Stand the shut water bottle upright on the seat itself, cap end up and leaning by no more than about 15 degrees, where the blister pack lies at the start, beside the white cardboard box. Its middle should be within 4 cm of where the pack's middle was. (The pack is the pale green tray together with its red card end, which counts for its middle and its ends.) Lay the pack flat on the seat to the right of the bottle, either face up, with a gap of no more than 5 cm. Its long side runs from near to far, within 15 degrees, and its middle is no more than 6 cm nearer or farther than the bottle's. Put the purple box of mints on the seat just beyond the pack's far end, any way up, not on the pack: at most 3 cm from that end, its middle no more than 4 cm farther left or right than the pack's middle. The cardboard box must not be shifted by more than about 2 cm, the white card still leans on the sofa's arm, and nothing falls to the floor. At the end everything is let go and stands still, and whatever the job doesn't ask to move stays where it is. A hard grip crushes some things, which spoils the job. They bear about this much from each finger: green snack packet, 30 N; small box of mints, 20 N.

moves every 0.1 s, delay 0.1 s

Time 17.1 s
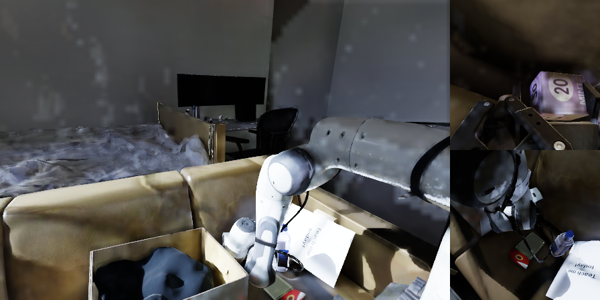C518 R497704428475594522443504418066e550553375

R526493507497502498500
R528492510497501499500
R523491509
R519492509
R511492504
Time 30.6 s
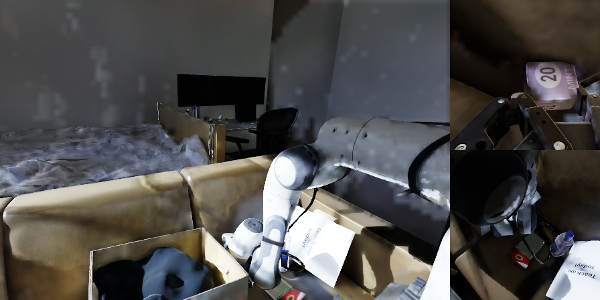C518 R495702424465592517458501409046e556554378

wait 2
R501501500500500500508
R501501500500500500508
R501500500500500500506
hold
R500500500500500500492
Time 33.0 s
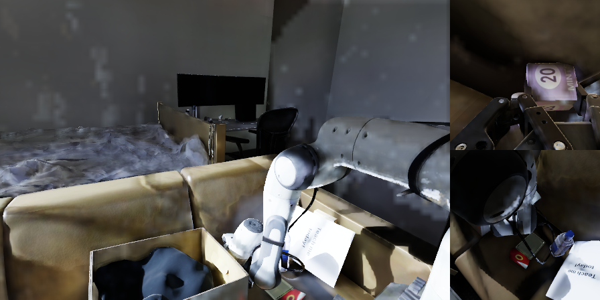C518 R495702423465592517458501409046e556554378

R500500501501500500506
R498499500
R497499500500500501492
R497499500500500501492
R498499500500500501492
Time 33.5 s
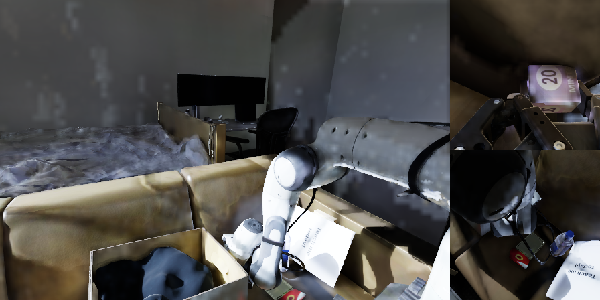C518 R496703424466592518458502409049e555554378

R498499500
R498499500
R498499500
R498499500
R498499500
R498499500
R498499500
R498499500
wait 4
R507486500
R515472500
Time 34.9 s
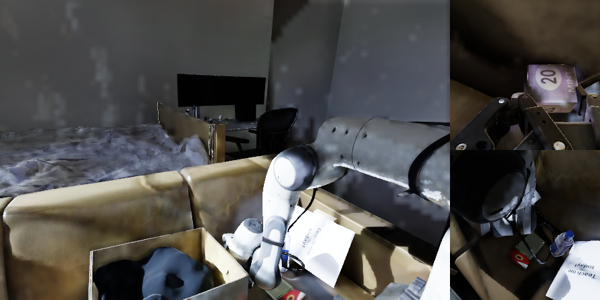C518 R495702424465592518457501410045e555553378

R529467504500508500500
R541466507499515498500
R536475503499513497500
R537479501498515497500
R539482502498518498500
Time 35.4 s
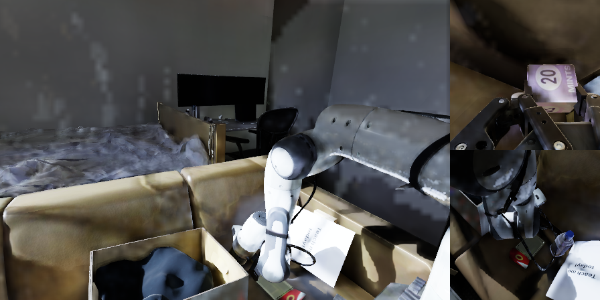C518 R504693428466591523447502415045e552544378

R533487501498515498500
R537489502498516498500e498480501
R540490504498518498500
R532491503498514498500
R536493503499514498500
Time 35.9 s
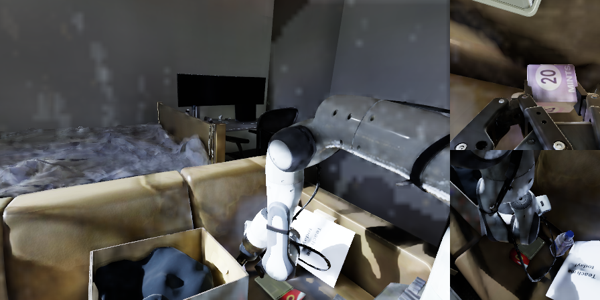C518 R517690431473592528429501429045e550538378

R538495505499516499500
R533497504499514499500
R530501503499513499500
R525504502498511500500
R521506502499510500500e508502505
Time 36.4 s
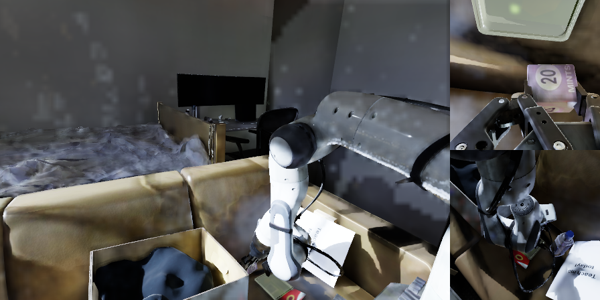C518 R529689433480593532417502444045e551536379

R516506501499507500500
R510509499499504500500
R505512497
R504514497
R503516498
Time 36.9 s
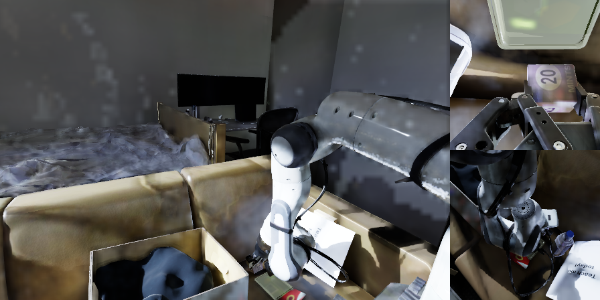C518 R535690434484593533412502452045e552536379

R502517499
R501518500
R500518501
R499516502
R498514502
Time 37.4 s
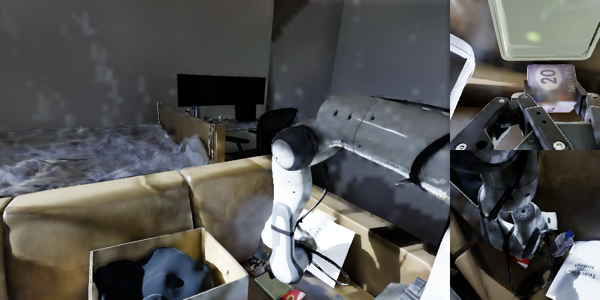C518 R536692433484593533412502452045e553538380

R497511502500498501516
R497510502500498501516
R497509501500498501513
R497509501
R498509500
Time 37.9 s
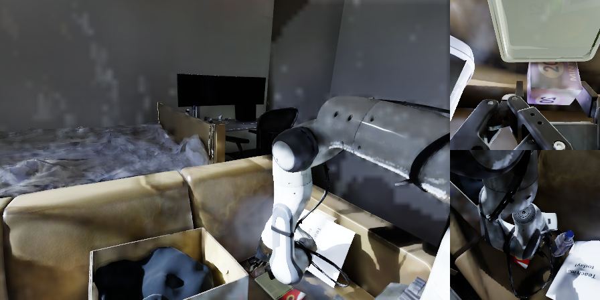C518 R536693434484593533412502452061e553539380

R498509500
R498509500
R498509500
R497509500
R498509501
R499507501
R499505501
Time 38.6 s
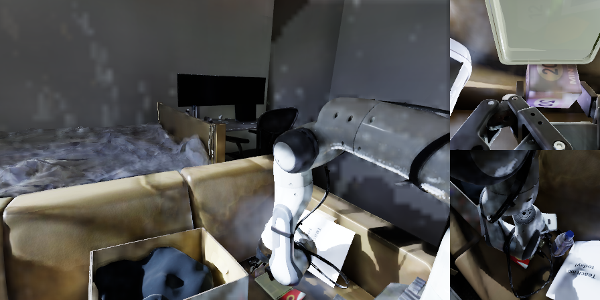C518 R536694433483593533413501451060e554540380

R499503501
R499503500
R499503500
R499503500
R499503500
R499503500
R499503500
R500502500
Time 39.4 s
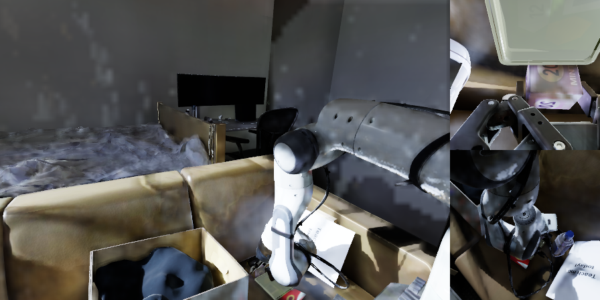C518 R536695434483593533413501451060e555541380

hold
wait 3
R503482494
R506465489
R508447486496507499506
R510433485492513498506
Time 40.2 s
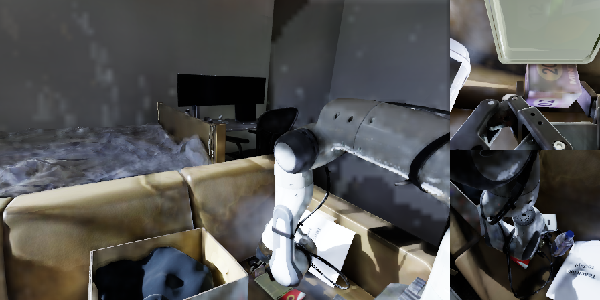C518 R536693433482593533413501451061e555538380

R510424486489520498505
R509421484486524498500
R509421482485526498500
R510422481484527498500
R512423482484527498500
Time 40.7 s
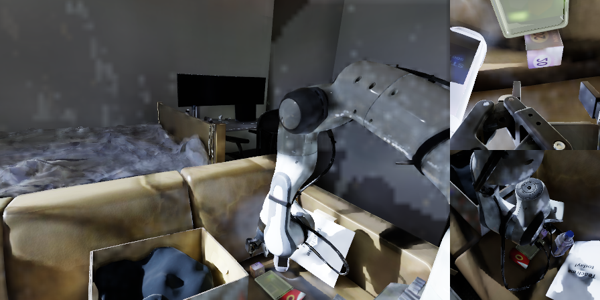C518 R537672434489596526404497472067e557515379

R513425483485527498500
R517427487485527498500
R520429491486528498500
R526441499486527499500
R531452507487526499500
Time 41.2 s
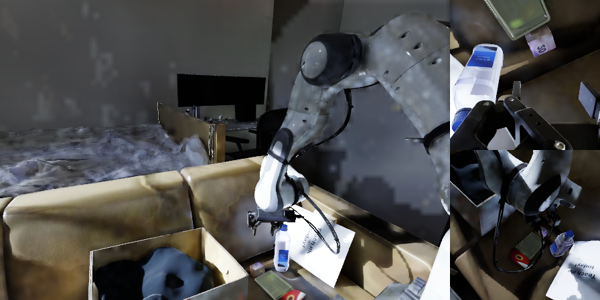C518 R540649434497599511400497503067e565491373

R528467506490521499500
R530480512491520499500
R528490515491520499500
R525495516492519499500
R522499517494515500500
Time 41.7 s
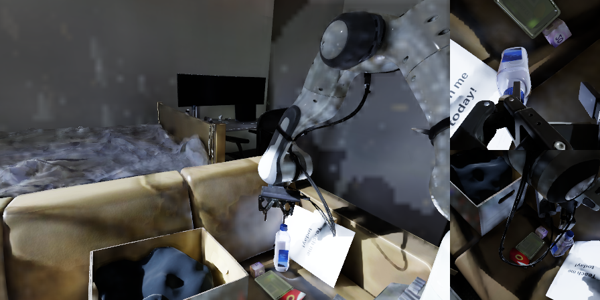C518 R552639439499600499404500527067e574484371

R519503515496511500500
R516507512497508500500
R512508509497506499500
R509507507497505499500
R507505506498504500500
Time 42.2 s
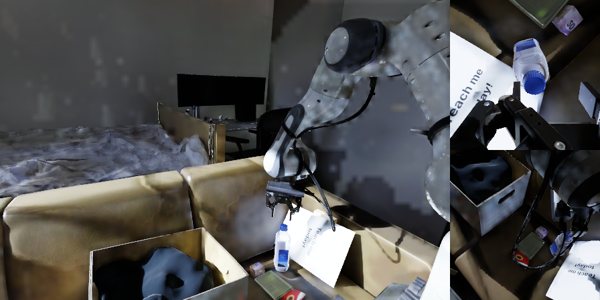C518 R560639444499600495407501536067e578486374

R507504506498504500500
R508503505498503500500
R508502505498503500500
R507502505499503500500
R504502503
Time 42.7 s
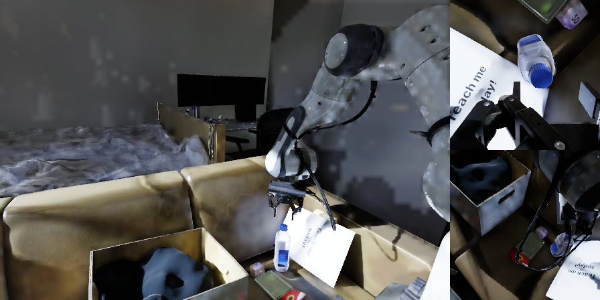C518 R563640446499600494407501538067e579488376

R502501501
hold
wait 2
R499510498499502499492
R499519496499501499492
R499522496499501499494
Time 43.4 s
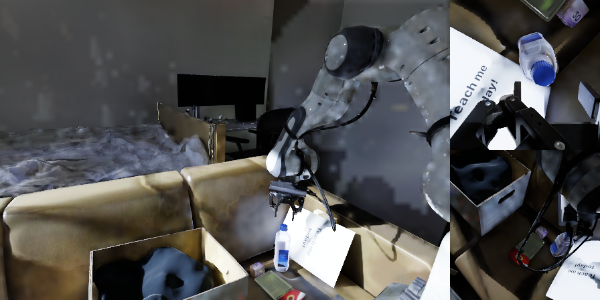C518 R564641447499600494408501539062e580489376

R499524498
R498521501
R498518503
R498514503
R498510504
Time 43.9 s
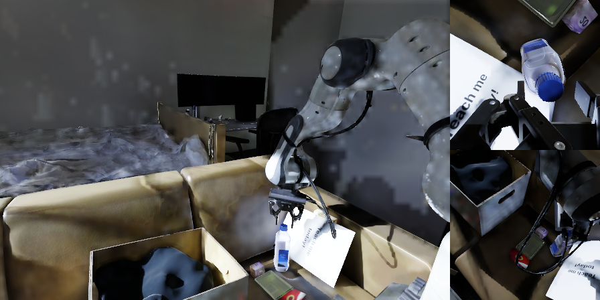C518 R564649445499600492408503539058e579494379

R498508504
R498508503
R498510503
R498510502
R498508502
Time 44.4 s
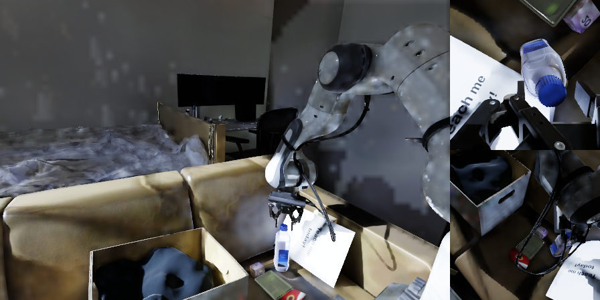C518 R564652445499600492408502539058e579496380

R498505503
R498502503502501500462
R498501503502501500462
R498501503502501500465
R499501502502501500475
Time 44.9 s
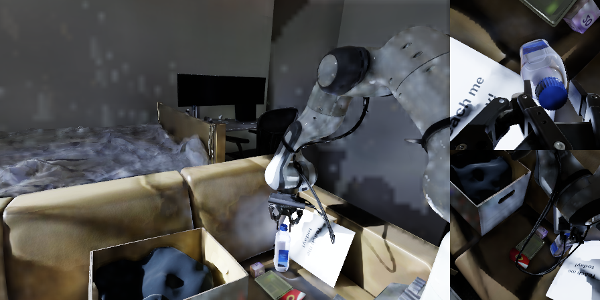C518 R564653445499600492408502539040e579497381

R499501502502501500486
R499501502502500500488
R499501502502500500488
R499501502502500500488
R499501502
R499501502
R499501502
hold
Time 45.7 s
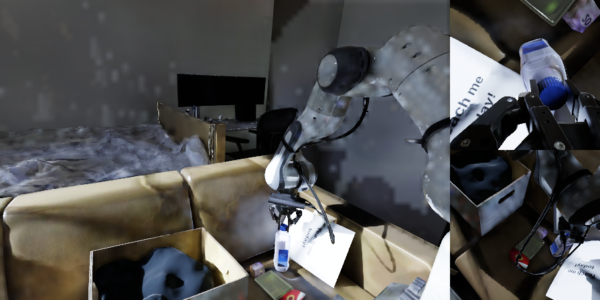C518 R564653445499600492408502539033e579497381

hold
hold
hold
hold
hold
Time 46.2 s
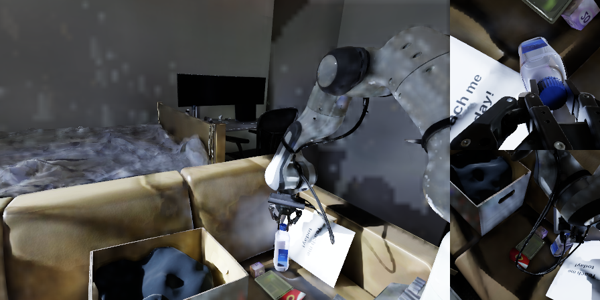C518 R564653446499600493408501539033e579497381

hold
R500501498
R500501498
R499485496499498499490
R499470495499496499490
R498462492499488499490
R499453490498481499490
R498451484497476499490
R497452478496474498490
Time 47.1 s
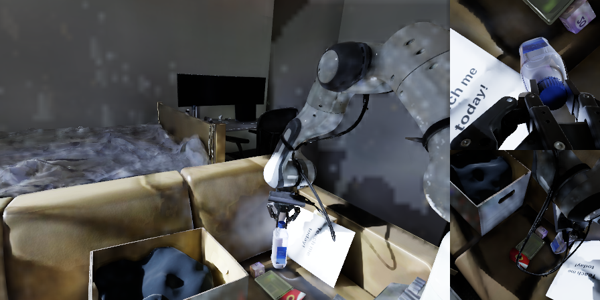C518 R562649446499600495404500528033e578494379

R495458471496473498490
R494464467496472498490
R494469465496472498490
R494473465496472498490
R494476467496472498490
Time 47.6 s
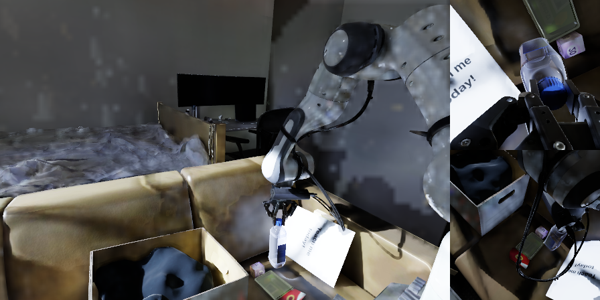C518 R556642438501600492400500494033e578487375

R494477468497472497490
R493478470497472497490
R492479471498472497490
R491479472498472498490
R490480474499472498490
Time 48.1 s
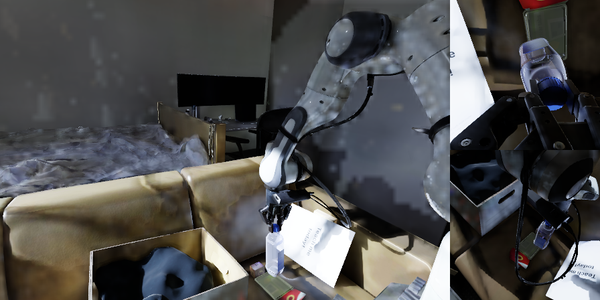C518 R550642428504599490408500460033e577484372

R489480476499471498490
R488481478500471498490
R487481480500472498490
R486482482500472497490
R485482484500472497490
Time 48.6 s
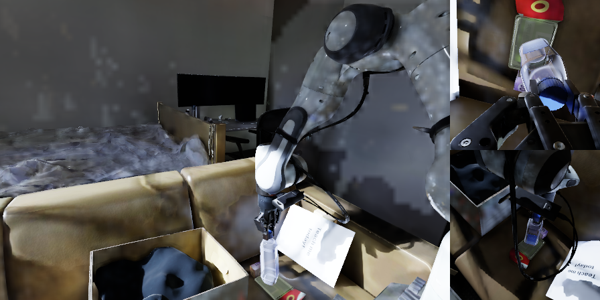C518 R541642418507599489428497431033e574483370

R484483486500472497490
R484483488500472497490
R484484489500472497490
R485485491500472497490
R485487491500472496490
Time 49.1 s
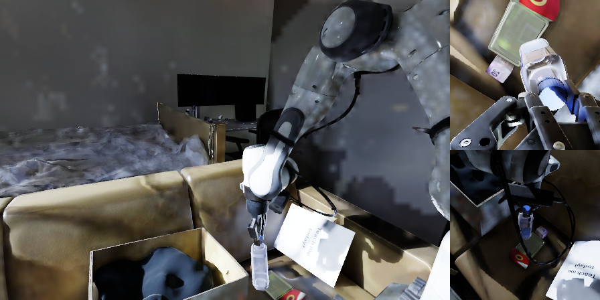C518 R531642412509599491456496410033e570483369

R482490492500474496490
R479493492500477496490
R478499494500484496490
R481503498501491496490
R489503503501495496490
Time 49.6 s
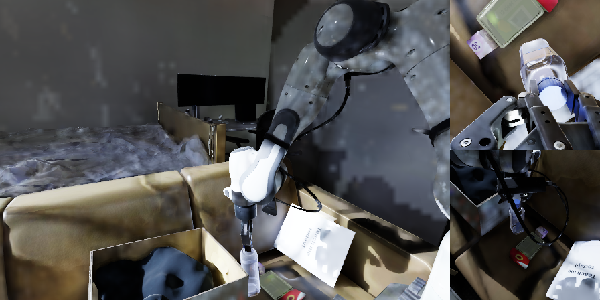C518 R521642405511599493482495402033e566483368

R496506507501498496490
R502507510502499496490
R504507512502500496490
R505505512503500496490
R503504513503500496490
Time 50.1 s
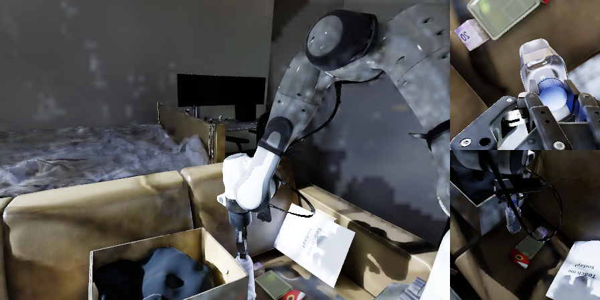C518 R517647403511599491485493401033e562488370

R503499513503500497490
R503498513504501497490
R504498513504501497490
R504499512504501497490
R504500512503501497490
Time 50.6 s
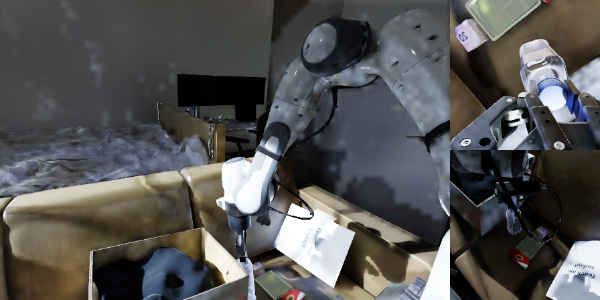C518 R517650403512599491485493401033e561490371

R504499512503501497490
R505498511503501497490
R506498511503500497490
R506498511503500497490
R506498511503500497490
R506498511503501497490
R506498511503501497490
R506498510503501498490
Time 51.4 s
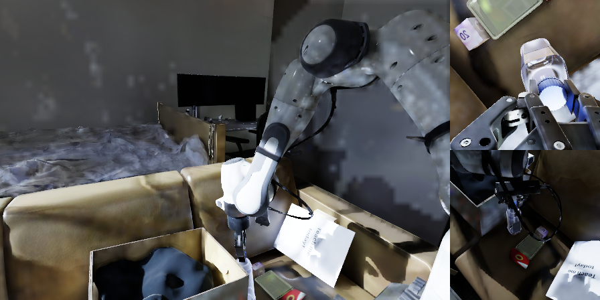C518 R517651404512599492485494401033e561491371

R506498510502500498490
R506498510502500498490
R506498510502500498490
R506498510502500498490
R506498510502500498490
R506498510502500498490
R506498510502501498490
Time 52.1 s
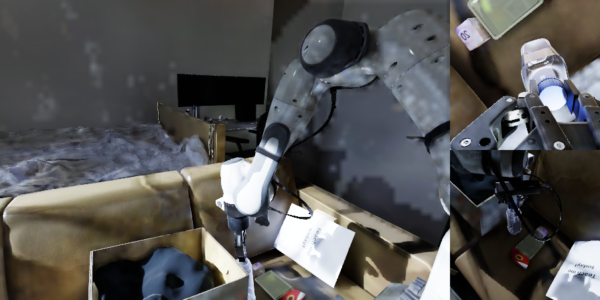C518 R517651404513599493485495401033e561491371

R505498508
R504499505
R503499502
R502499499
R501499499
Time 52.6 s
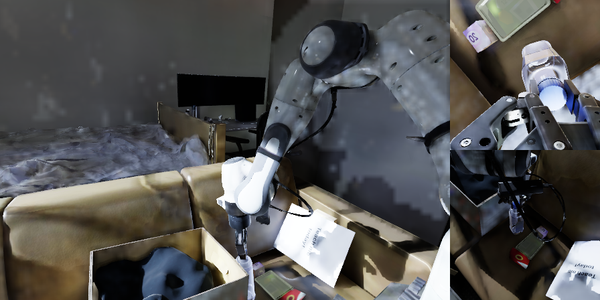C518 R518651407513599494484497401033e561491371

R501499498
R501499498
R501499498
R501499498
R501499498
R501499498
R501499499
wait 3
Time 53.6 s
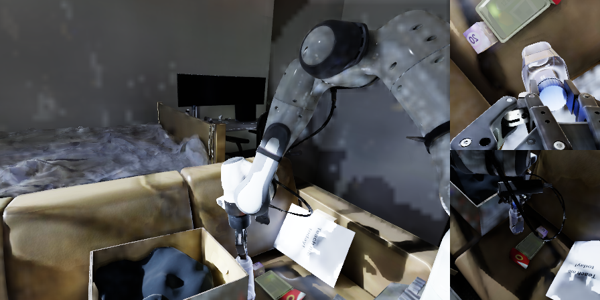C518 R518651407514599494484497401033e561491371

R501499499500500500530
R500499499500500500530
R500498499500500500529
R500498498500500500520
R498488498500500500509
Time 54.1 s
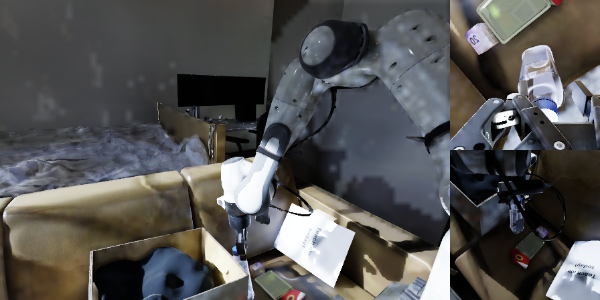C518 R518650407515599494484497401057e561490371

R496479499
R502462499
R508448497
R523438495
R536434491
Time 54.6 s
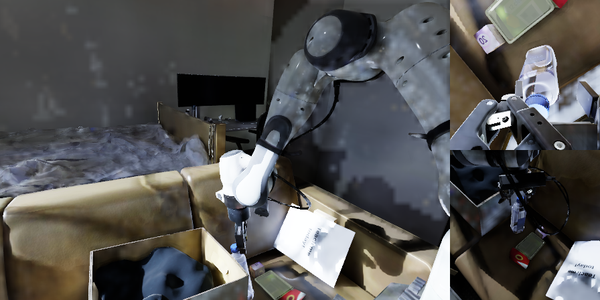C518 R519643410516599496484499401062e563486368

R533450488497499502500
R523467486497499502500
R511483484497499502500
R502493483497499502500
R498497485497499502500
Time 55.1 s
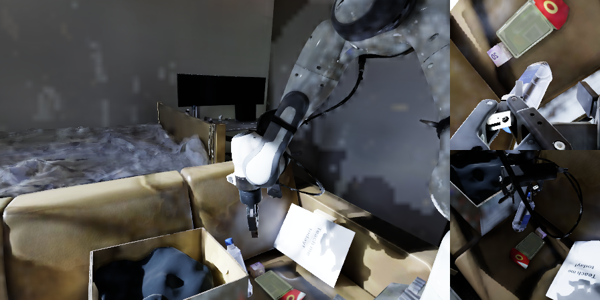C518 R528629410517599496483499401062e571475362

R497496488498499503500
R497496490498499503500
R497496491498499503500
R497495491498499503500
R497495491498499503500
